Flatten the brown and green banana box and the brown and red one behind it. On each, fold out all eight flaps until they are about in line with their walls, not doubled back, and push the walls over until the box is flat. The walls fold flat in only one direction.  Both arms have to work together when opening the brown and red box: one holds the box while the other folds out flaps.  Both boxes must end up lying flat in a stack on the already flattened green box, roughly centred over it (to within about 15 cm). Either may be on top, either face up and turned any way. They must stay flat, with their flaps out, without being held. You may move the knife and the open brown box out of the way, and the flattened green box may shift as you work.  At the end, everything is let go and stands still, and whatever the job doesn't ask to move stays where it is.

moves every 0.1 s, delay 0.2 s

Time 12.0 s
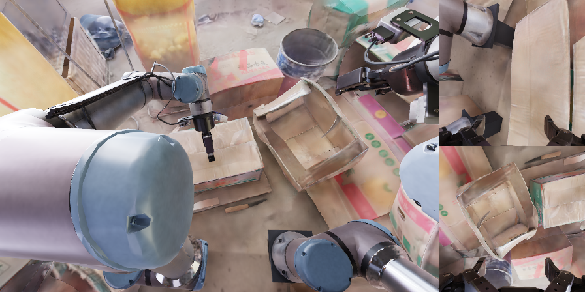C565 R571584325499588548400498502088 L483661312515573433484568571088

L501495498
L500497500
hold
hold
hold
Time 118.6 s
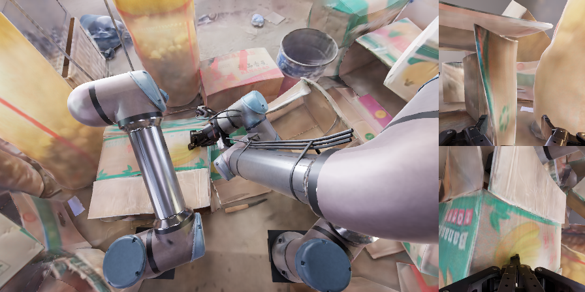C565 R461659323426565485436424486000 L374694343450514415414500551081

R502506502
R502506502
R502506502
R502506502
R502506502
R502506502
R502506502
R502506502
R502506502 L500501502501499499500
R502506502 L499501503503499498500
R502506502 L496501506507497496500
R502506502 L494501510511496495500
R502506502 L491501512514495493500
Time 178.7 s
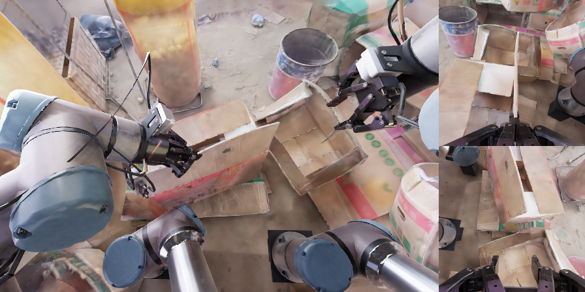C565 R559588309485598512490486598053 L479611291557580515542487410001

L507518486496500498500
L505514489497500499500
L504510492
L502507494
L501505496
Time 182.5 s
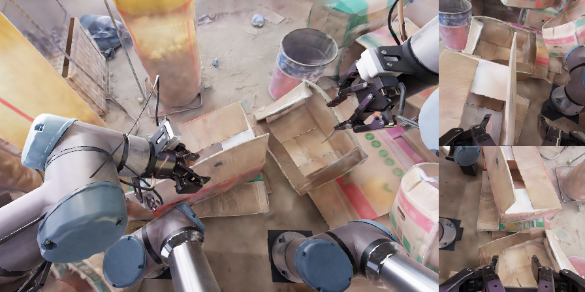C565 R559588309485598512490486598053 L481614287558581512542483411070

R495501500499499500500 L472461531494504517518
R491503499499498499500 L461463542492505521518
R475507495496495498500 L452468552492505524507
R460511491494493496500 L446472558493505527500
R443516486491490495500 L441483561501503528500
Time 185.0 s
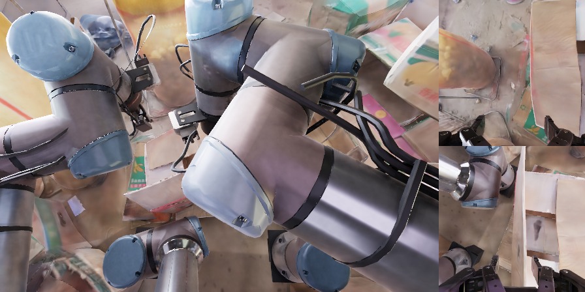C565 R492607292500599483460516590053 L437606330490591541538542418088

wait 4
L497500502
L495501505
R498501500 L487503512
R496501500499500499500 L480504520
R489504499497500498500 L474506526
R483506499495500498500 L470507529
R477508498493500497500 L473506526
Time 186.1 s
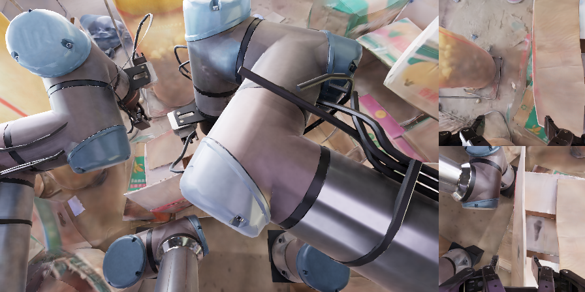C565 R492608292500598482460516590053 L434607333490591541538541417088

R474510498492500497500 L478505521
R477514497493500497500 L485503514
R482517496494500497500 L491502508
R488520494496499498500 L495501505
R493522494 L498500502
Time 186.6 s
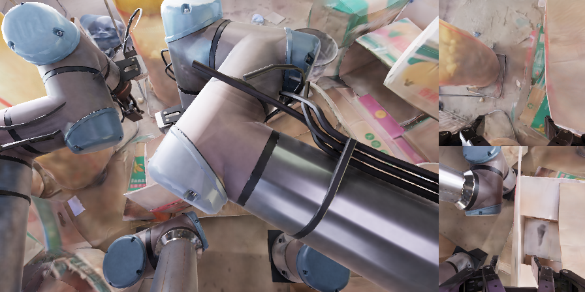C565 R485611292503597475461524589053 L427608340490591541538541417088

R497523493
R499524493
R500520495
R500516496
R500510497
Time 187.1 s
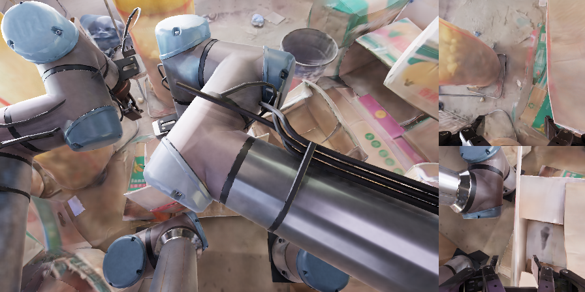C565 R483618290504596473461526588053 L427608340490591541538542417088

R500506498
R500503499
hold
hold
hold
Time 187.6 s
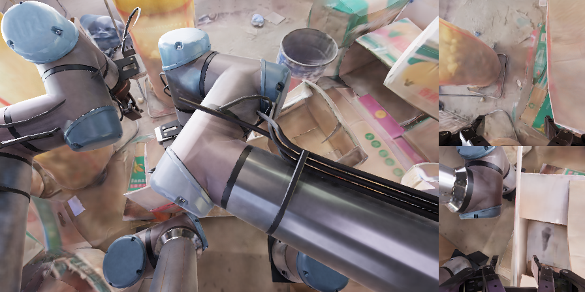C565 R483620289504596473461526588053 L427608341490591541538542417088

R500499500500501500460
R500499500500501500460
R500499500500500500460
hold
R500499500500500500460
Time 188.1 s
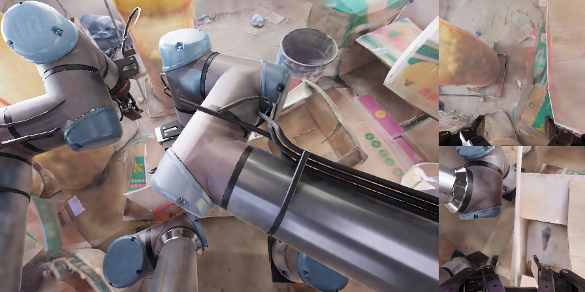C565 R483620289504596473461526588033 L427608341490591541538542417088

R500499500500500500475
R500499500500500500488
R500500500500500500488
R500500500500500500495
R500500500500500500495
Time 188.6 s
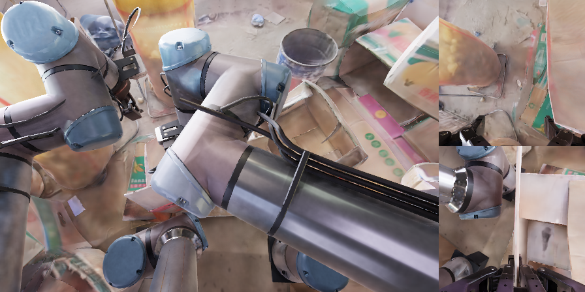C565 R483620289504596473461526588006 L427608341490591541538542418088

R500500500500500500495
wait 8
R501500498502500501495
R502499496504500502495
R504499492509499505495
R506498487514499507495
R509498482519499509495
R510498479522498511495
R511499477524498512495 L501501500
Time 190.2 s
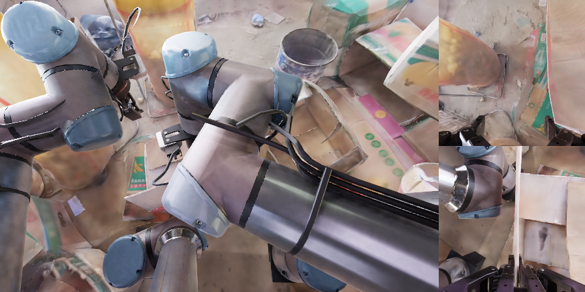C565 R485619286500599484459515590005 L427608340490591541538542417088

R511500477525498512495 L502501499
R511502477525498512495 L511507495501501499500
R511503478525499512495 L520512491502503498500
R511505478525499513495 L534520485504505496500
R511507478525498513495 L547527480505506494500
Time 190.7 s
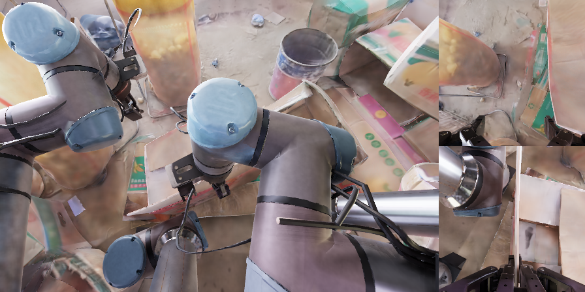C565 R488619279490599508457489590005 L428609340490591541538542417088

R511508479525498513495 L555532476505507493500
R510509480524498513495 L559535474505507493500
R508508484520498511495 L560539472505507493500
R505507488516499509495 L560542470505507494500
R502505493510499506495 L558547469503505495500
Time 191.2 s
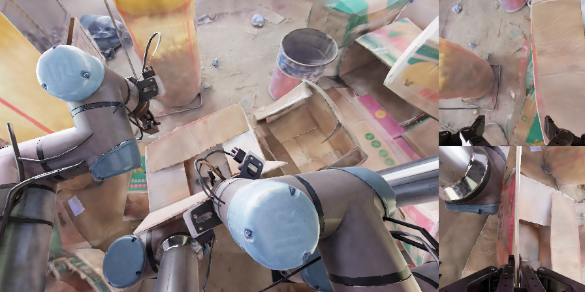C565 R491621272478591534459459582005 L444619332500589546535543417088

R501503496506499504495 L555551467502504497500
R500502498503500502495 L551552468501502498500
L546552469
L538544473
L531537478
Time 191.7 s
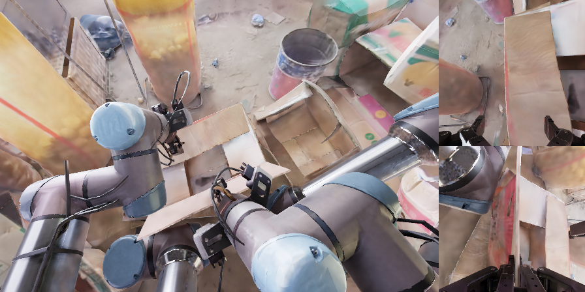C565 R492622270474588540460452578005 L460634322505588548534544417088

L521525485
L513516491
L507509495
L503505497
L501502499
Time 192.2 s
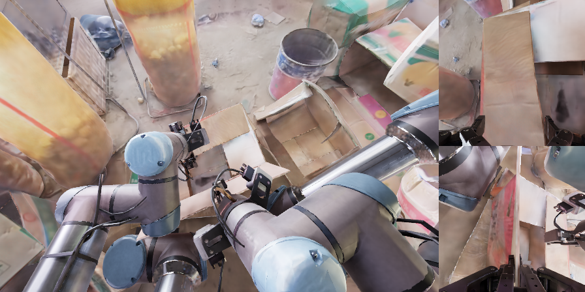C565 R492622270474588541461452578005 L466641317505587548534544417088

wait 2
L498498501
L498498501
L499498501
L500498501
L500498501
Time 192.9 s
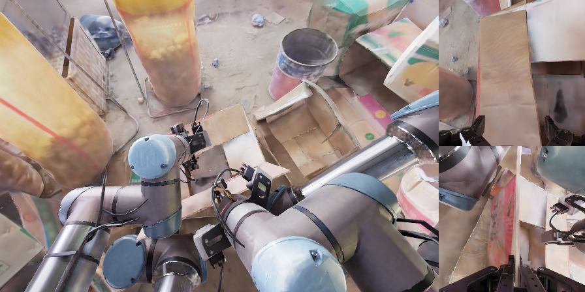C565 R492622270474588541461452578005 L466642317505588548534544417088

hold
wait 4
L500503501
L500506503
L501512506
L501519509
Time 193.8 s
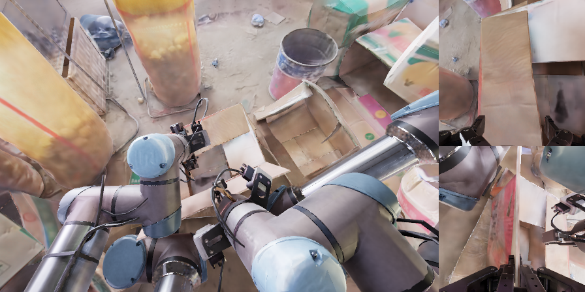C565 R492622270474588541461452578005 L466641317505587549534544417088

L501524512
L501527514
L500526515
L499525516
L498511515
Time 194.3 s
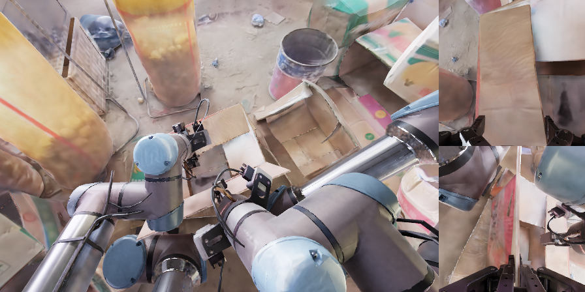C565 R492622270474588541461452578005 L467647321505587549534544417088

L496499514
L494480513
L492463514
L489452517
L486445521
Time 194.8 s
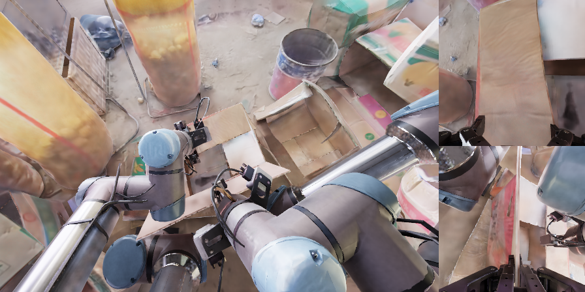C565 R491622271474587541461452578006 L466646326505588548534544416088

L483446526
L479447530
L476454536
L473459540
L471468545
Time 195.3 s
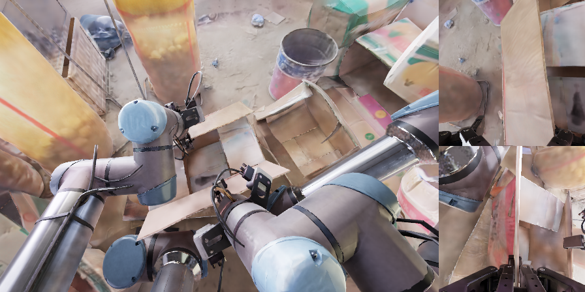C565 R492622271474588541461452578006 L461630334505587548534544417088

L470475549
L472476543
L475474535
L486467514499501498460
L497461494498501497460
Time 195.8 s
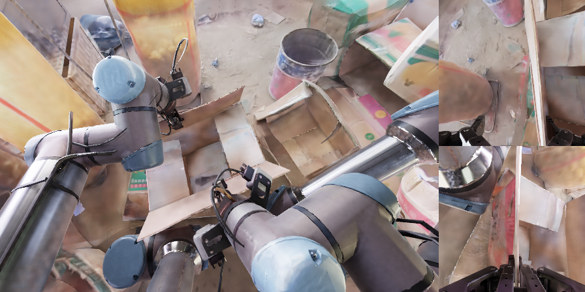C565 R492623270474588541460452578006 L454622346505587548534544417088

L516468473496502492460
L532476458494504488490
L547487448492505484460
L556495442490506481460
L557505443490506480460
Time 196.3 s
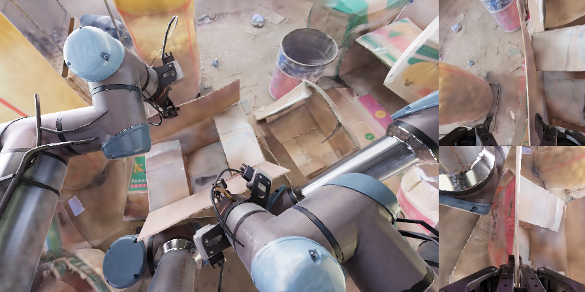C565 R492623270474588541460452578005 L457613341512589545535538414050

L556513446489506480460
L549530455490505482460
L543544463491505484472
L537558471492504485486
L533567476493504486492
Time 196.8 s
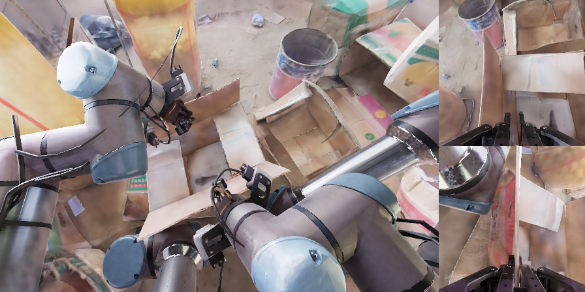C565 R492622271474588541460452578005 L472617325532589534535522409009

L530570479493504487500
L528572481493504488500
L523562485494503490500
L518552487495503492500
L512535491497502494500
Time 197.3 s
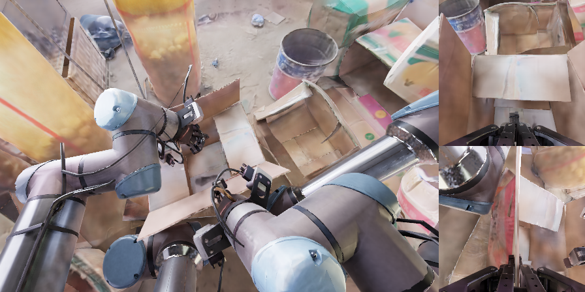C565 R492622271474588541460452578005 L482638318546585525533509406000

L508522494498501496500
L504513496
L502507498
L501504499
L501503499
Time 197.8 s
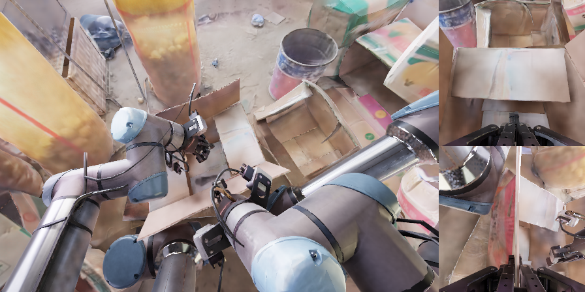C565 R492622271474588541460452578005 L484645316549584522532506406000

hold
hold
hold
hold
hold
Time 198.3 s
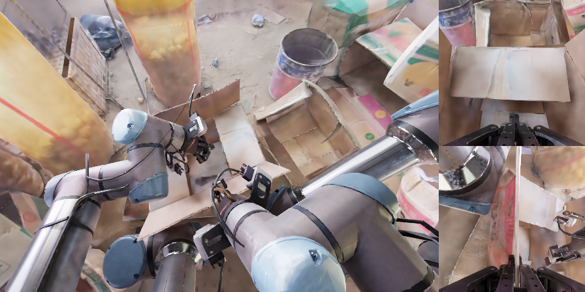C565 R492622271474588541460452578005 L485645316550584522532506406000

hold
L501501501
L503504502
L507509504
L511515505
L514519506
L515521507
L517523508
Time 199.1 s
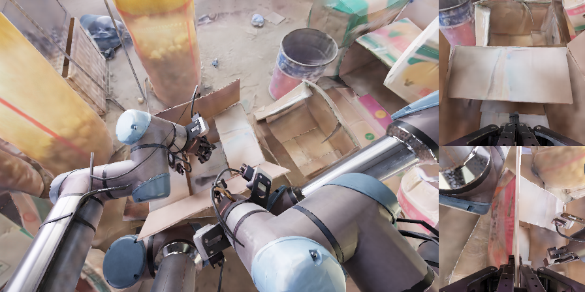C565 R492622270474588541460452578005 L487648317550584522532506406000

L518524508
L518517508
L518510507
L515490506
L512473504
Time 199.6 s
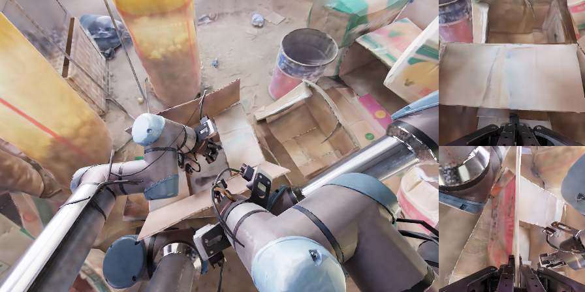C565 R492622270474588541460452578005 L492654319550584522532506406000

L513455505
L514443505
L520439507
L524440508
L532443509
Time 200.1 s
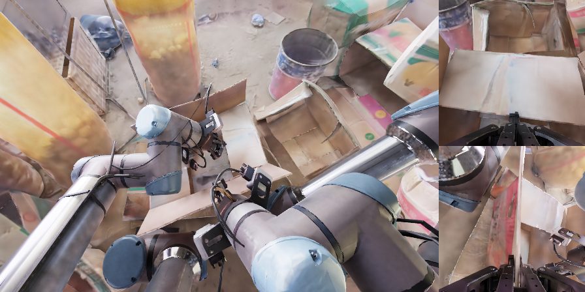C565 R492622271474588541460452578006 L496644320550584522533505406000

L538446511
L546453512
L551459514
L554468515
L555475516
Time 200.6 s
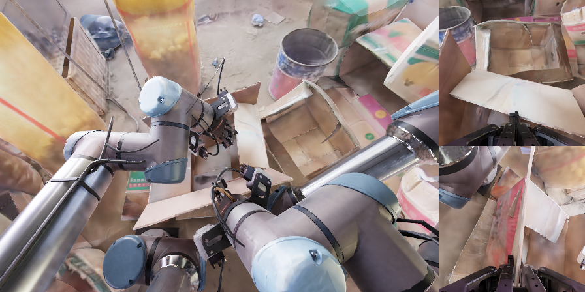C565 R492622271474588541461452578008 L509627323550584522532505406000

L539477511500500501500
L522477505
L495481496496500507500
L473484490493500513500
L451492483487499522500
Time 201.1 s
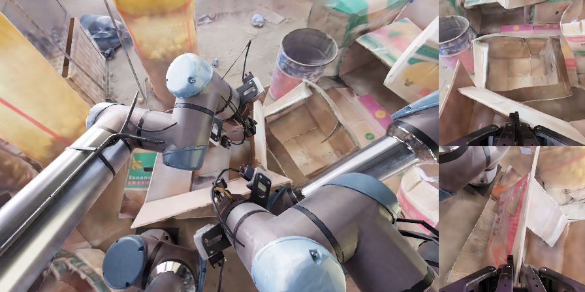C565 R492622270474588540461452578008 L518620325548585521532505406000

L435497479483499530500
L424504477479498536500
L419507475477499539500
L423518472477499539500
L429527470478499538500
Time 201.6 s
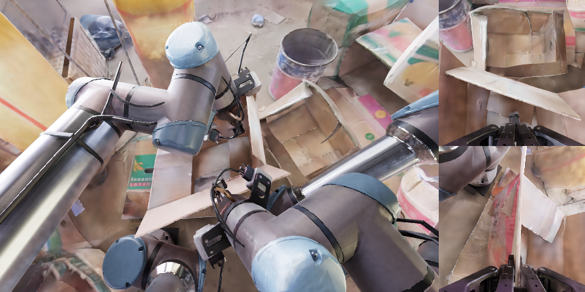C565 R492622270474588540461452578006 L502620321523597508533500406000

L438538468479499535500
L444547467480499533500
L450551467482499531500
L454554467482499530500
L456555467483500529500
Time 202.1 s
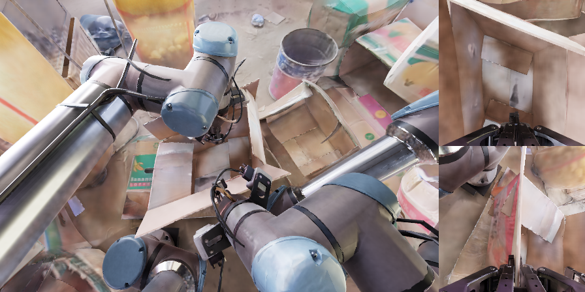C565 R492622270474588541461452578006 L480633311482597485536493407000

L457556467483500528500
L464548472486500524500
L470540476488500520500
L480526484492500514500
L487516490495500508500
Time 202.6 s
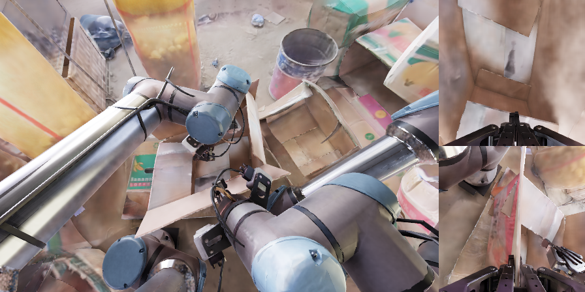C565 R492622270474588541460452578006 L469647303458586472539489409000

L493508494497500505500
L496504497
L498502498
hold
hold
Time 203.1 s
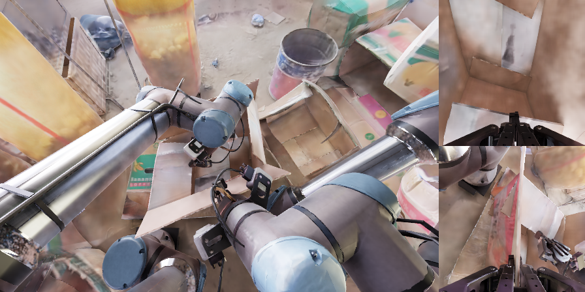C565 R492622271474588541460452578006 L466651301452582468540489409000

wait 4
L504499503499503498500
L508499505497505497500
L516499510493511495500
L523498515490516494500
L522502514489517494500
L519505512490517494500
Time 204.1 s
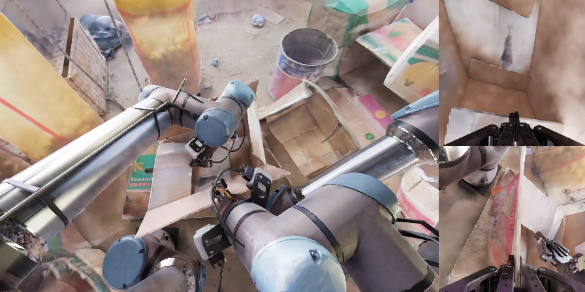C565 R492622271474588541460452578006 L468651302451581468534484407000

L510511506492513495500
L501515501495509497500
L494519497497505498500
L489523493499502499500
L485523491
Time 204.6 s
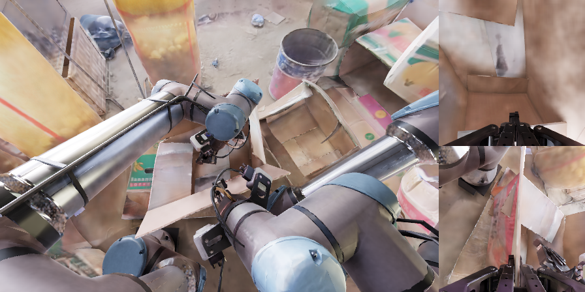C565 R492622271474588541460452578006 L472654304450581468520474405000

L483523490
L483514492
L482505493
L485490496
L488479497
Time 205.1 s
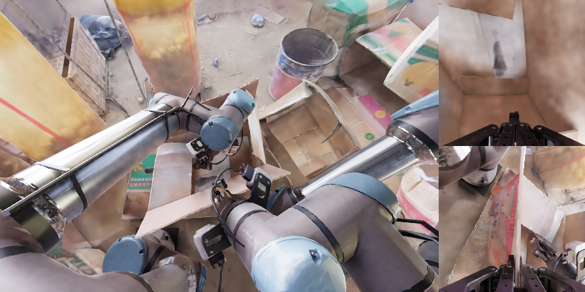C565 R492622271474588541460452578006 L467660301450581467519474405000

L491470498
L494465499
L493462500
L491461500
L489462500
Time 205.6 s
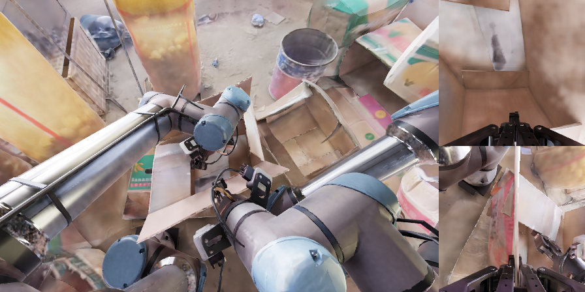C565 R492622271474588541460452578006 L464653300451581467519474405000

L488463500
L489469500
L490474500
L493482500
L495488501
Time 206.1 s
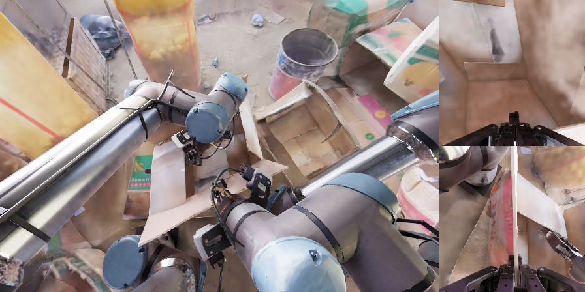C565 R492622270474588541460452578005 L461643300450581467519474405000

L497493501
L499496501
L499497501
L500498501
L500498501
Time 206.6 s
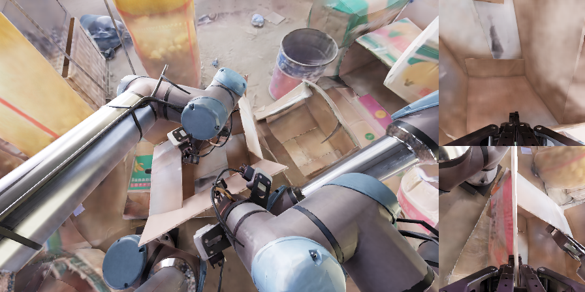C565 R492622270474588541460452578005 L460640300450581467519474405000

hold
hold
hold
hold
hold
